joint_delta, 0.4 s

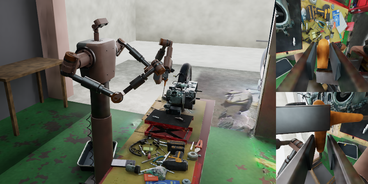R joints 157 -98 -111 -63 66 96 46, 494 70 499, -4 79 -61, -1 -61 -79, 18. L joints -143 -93 122 -93 -55 106 -63, 529 76 499, 4 -56 -82, 2 -82 57, 19. Camera 935 -1683 1049, -32 88 -34, 94 34 0

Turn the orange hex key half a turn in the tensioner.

R499500500499500499499489 L495511513500487488495490
